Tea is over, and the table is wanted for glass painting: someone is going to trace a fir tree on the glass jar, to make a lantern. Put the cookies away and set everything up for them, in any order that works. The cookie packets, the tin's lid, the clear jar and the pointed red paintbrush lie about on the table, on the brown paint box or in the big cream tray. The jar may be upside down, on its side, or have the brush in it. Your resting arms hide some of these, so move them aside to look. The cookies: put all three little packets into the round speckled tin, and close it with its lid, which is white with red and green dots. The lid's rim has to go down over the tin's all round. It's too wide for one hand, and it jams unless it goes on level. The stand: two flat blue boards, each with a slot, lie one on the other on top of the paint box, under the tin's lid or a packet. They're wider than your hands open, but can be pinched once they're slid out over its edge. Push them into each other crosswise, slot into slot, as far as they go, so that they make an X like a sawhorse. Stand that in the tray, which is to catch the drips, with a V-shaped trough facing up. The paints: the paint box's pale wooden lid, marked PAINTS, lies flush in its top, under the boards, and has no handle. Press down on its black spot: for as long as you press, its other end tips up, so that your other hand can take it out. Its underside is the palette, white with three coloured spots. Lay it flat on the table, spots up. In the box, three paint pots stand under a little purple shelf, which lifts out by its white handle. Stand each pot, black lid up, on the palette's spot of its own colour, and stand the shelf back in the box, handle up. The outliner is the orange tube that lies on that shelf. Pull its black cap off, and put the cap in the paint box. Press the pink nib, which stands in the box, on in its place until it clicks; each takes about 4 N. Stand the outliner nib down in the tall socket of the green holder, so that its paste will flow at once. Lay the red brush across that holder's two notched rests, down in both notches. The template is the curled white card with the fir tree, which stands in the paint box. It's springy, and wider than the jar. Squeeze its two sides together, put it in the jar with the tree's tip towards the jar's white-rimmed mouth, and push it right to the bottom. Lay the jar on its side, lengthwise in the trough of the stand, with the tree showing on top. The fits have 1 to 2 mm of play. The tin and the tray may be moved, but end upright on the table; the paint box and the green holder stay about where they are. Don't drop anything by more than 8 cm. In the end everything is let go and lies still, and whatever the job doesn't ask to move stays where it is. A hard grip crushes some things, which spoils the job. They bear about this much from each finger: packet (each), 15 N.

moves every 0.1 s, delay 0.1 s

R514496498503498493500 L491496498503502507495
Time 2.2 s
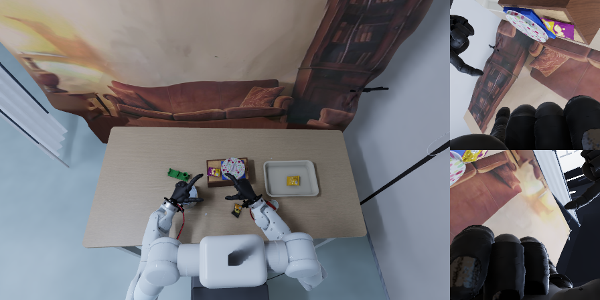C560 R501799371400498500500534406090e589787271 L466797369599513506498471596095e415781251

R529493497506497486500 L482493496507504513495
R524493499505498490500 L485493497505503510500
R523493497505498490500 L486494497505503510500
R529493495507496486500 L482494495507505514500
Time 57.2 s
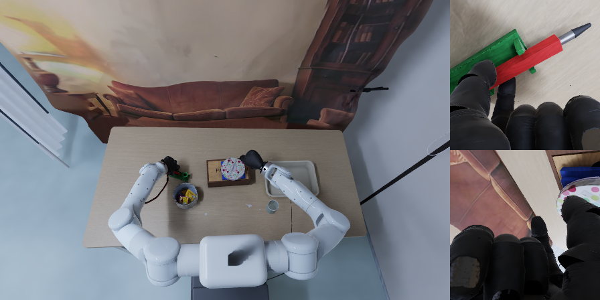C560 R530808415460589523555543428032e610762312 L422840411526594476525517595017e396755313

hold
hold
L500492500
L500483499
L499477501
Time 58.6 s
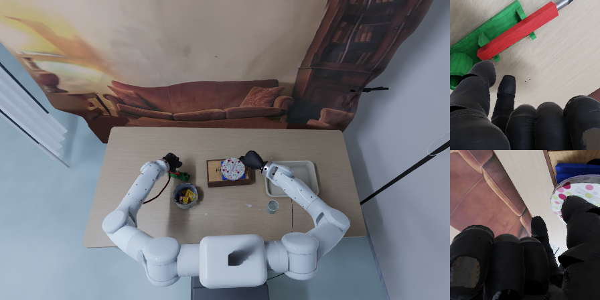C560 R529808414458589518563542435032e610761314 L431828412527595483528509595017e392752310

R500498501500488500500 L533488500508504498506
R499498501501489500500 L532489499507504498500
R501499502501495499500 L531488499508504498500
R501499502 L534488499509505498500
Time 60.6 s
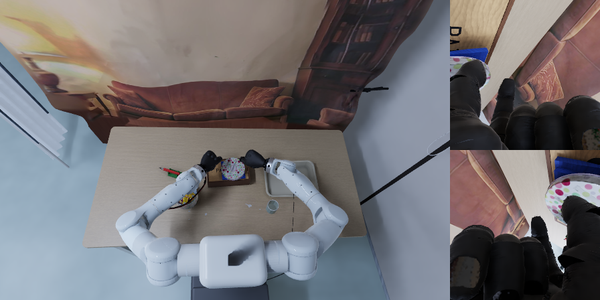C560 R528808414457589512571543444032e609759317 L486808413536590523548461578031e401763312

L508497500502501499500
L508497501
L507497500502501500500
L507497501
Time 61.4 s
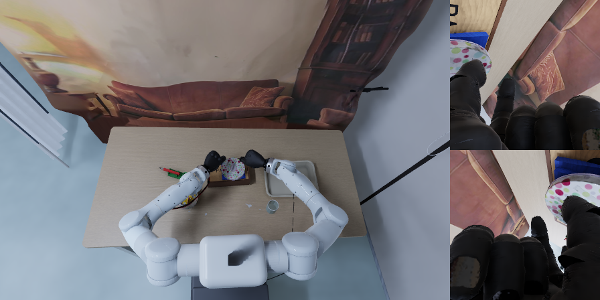C560 R528808414457589512571543444032e608759318 L491807413537589526549457576031e404765313

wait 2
R499514500 L501514501
R499525500 L501526501
R499523499 L500525499
R500520499 L500519499
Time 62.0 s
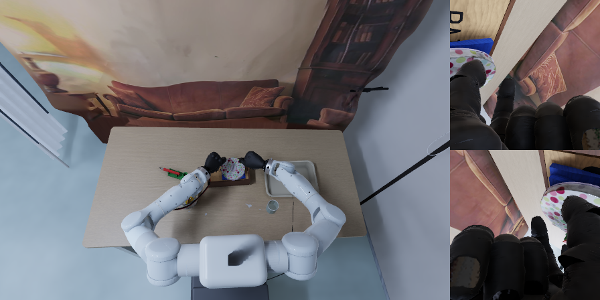C560 R528814414457589512572542445032e607761318 L491813414538589526549457576031e406767313

R499518500 L501517500
R500516498 L500515499
R498510499 L501510500
R496508500 L503507500
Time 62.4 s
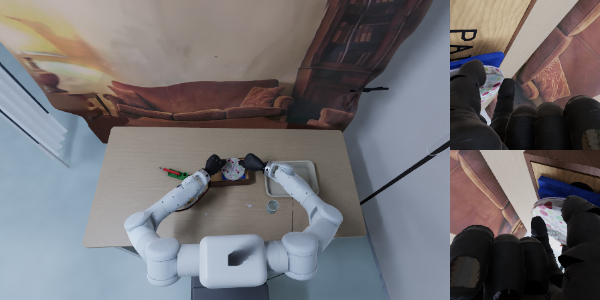C560 R528819414457589513571542444032e605763319 L492818414538589527549457576031e408768313

R494506499 L506505499
R493504499 L507503499
R496503499 L504502500
R498502498
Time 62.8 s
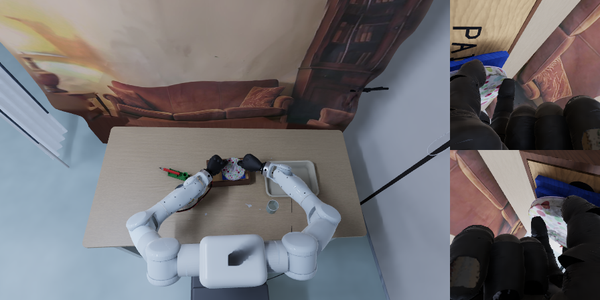C560 R526820414457589513571542444032e604763319 L493819414538589527548457576031e409769313

R498495498 L501493499
R498487498 L501486499
R498489499 L501488500
R498494500 L501494500
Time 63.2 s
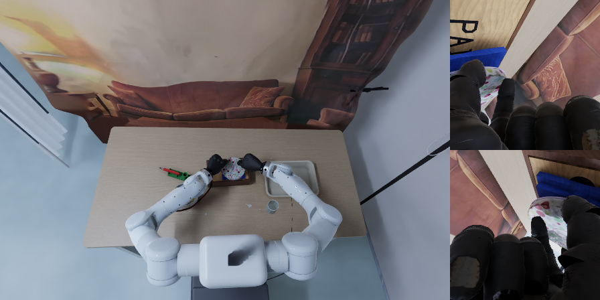C560 R526817414457589513571542444032e605763319 L494816414537589527548457576031e408768313

R498499499
R498499499
R498499499
R498499499
R498499499
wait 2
R485500493 L488500493
R472500486 L474500487
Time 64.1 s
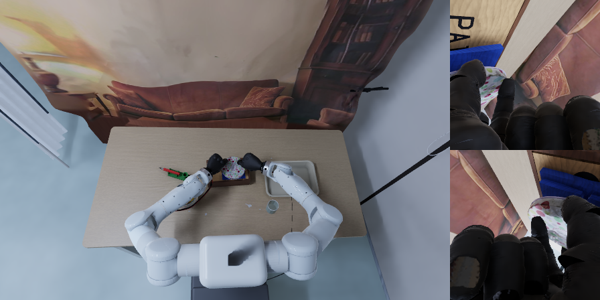C560 R524816414457590513571542444032e605763319 L492815413538589527549457576031e406767312

R469500484 L472502486
R470501484 L473501486
R469501484 L471500484
R470501484 L472500486
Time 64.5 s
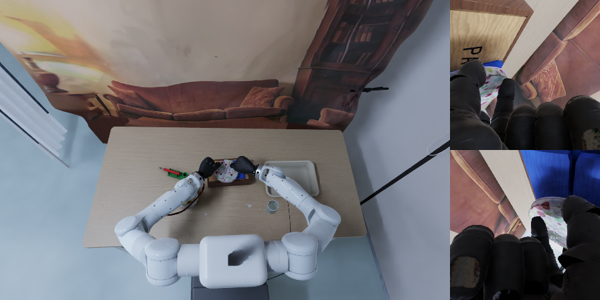C560 R512816407457589513571542444032e603765318 L480815407537589526549457576031e398764306

R470501484 L473501486
R468500484 L471500485
R470500484 L473501487
R471500484 L473500487
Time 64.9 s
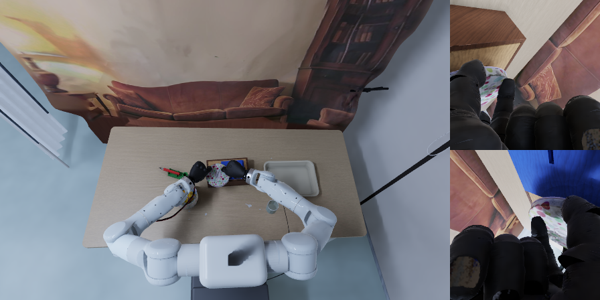C560 R500816401457589513571542444032e599768318 L467816400537589526549457576031e390758298

R468501484 L471499485
R470501484 L472500486
R471501484 L473500486
R469501484e484513498 L471500485
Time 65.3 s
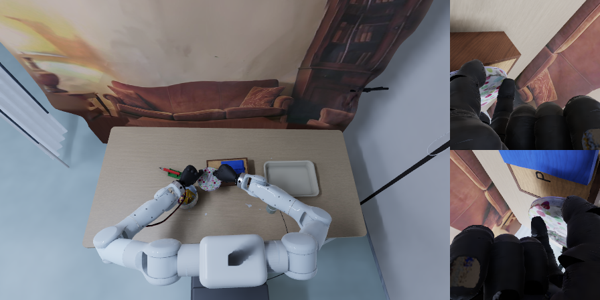C560 R490816396457589513571542444032e595771318 L457815395538589526549457576031e385752292

R470500484e484513497 L473501487
R471500484 L473501486
R469500485 L471500484
R470500485 L473501486
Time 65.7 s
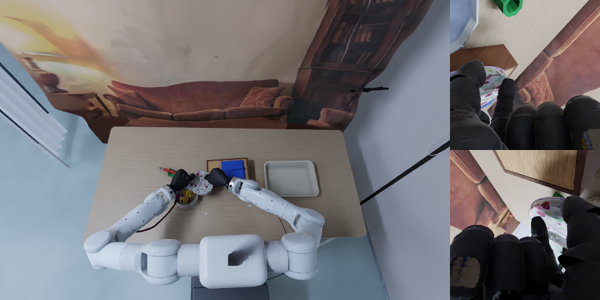C560 R478816389457589513571542444032e589775318 L445815389538589527549457576031e381746287

R471501485499498501500 L473501486
R468502484500497501500 L470502484500498501500
R473503487 L475503486
R478507491500495500500 L481507486499495500500
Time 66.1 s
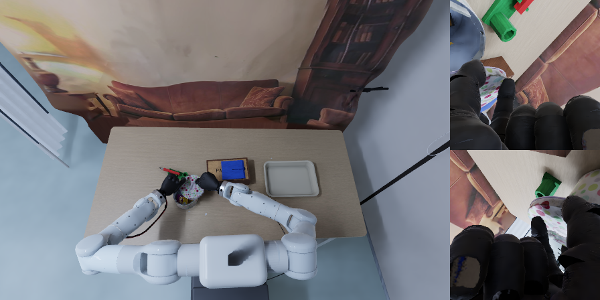C560 R466816384456589511572543446032e582778319 L434816383536589527547458577031e378739283

R481509495500492500500 L484508486500493499500
R483509497500492499500 L487509485500493500500
R490505500500496499500 L493505490500496500500
R492505501500495500500 L496505491499496500500
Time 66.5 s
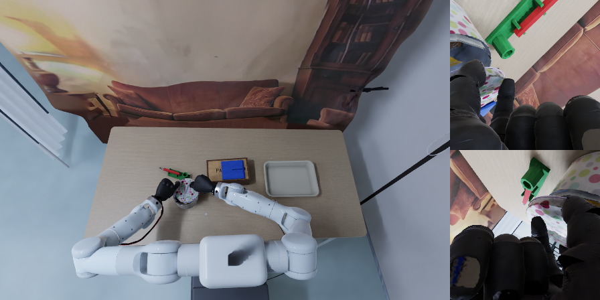C560 R460819382455589507577542453032e577778321 L428819379533589531539457581031e378736280

R492505500500493500500 L495505492500495500500
R492506501500494499500 L496506492500495500500
R493505501501496500500 L497505493500496500500
R494505501501496500500 L498504494500496500500
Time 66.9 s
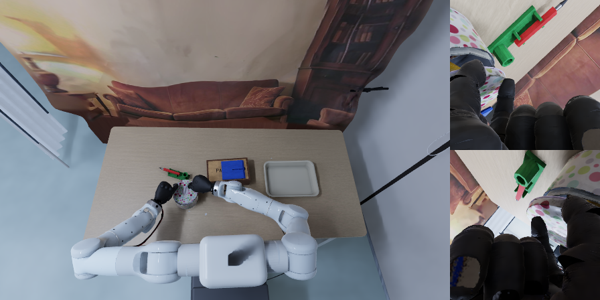C560 R457821382455589503581543459032e575777324 L426820376531589533533457584031e377735279

R494505500500496500500 L498504494500496499500
R494504500500496500500 L498504494500497499500
R495504500500496500500 L498504495500497500500
R497502500 L499502497
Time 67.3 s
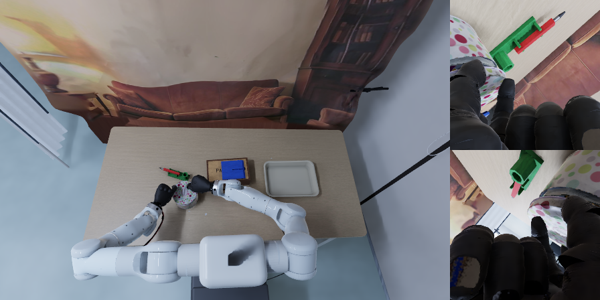C560 R455823382454589500583543464032e573776325 L424822374529589535528457586031e377735279

hold
hold
hold
R498501502501494500500 L502500496500495500500
R497502504501489500500 L502501494500490500500
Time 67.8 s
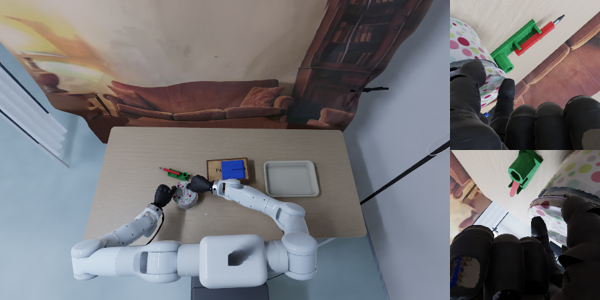C560 R455823382454589499584543467032e571775327 L424822374527589536525457587031e377736279

R497504508500488499500 L505502491500489499500
R497505508500488499500 L505503491500488499500
R499506505500493499500 L505505494500493499500
R501507503 L505506498
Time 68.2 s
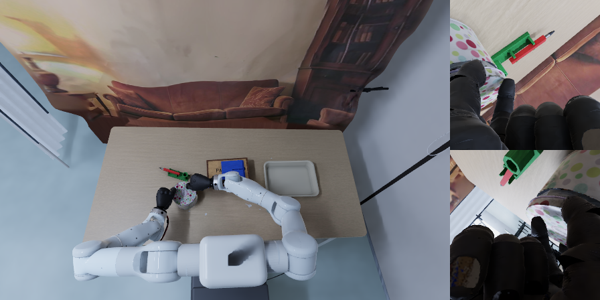C560 R454824384455589492588543481032e566771331 L425824371522589540511457590031e378738278

R500508500 L502506500
R500507500 L501506501
R500507499 L500506501
R499508499 L500507501
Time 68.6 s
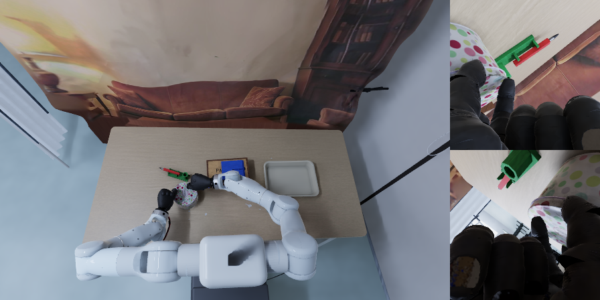C560 R454826385455589492588543481032e565771332 L425826371522589540511457590031e378740279

R500507498 L500505500
R500505497 L501502500
R506505495500506499500 L498501502499507500500
R511506493500512499500 L495501504499513500500
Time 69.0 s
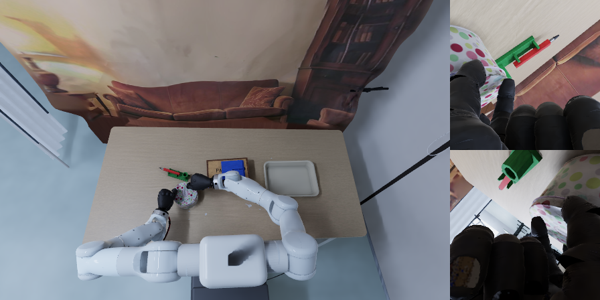C560 R454827385455589495588543478032e566772330 L426827371525589539515457589031e378740279

R512502491499512500500 L490498506500512501500
R510497494499511500500 L487495507501509502500
R506490499499507500500 L491489506501504502500
R502485499 L494484504
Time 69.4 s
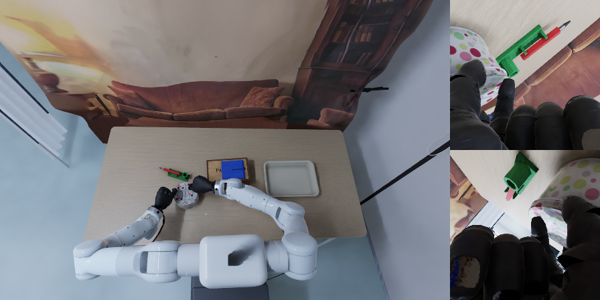C560 R457826382455589499584542466032e572776326 L424825373529589535527457586031e378737279

R495488500 L505487504
R489494499 L511493506
R492498499 L508497504
R494503500 L506501504
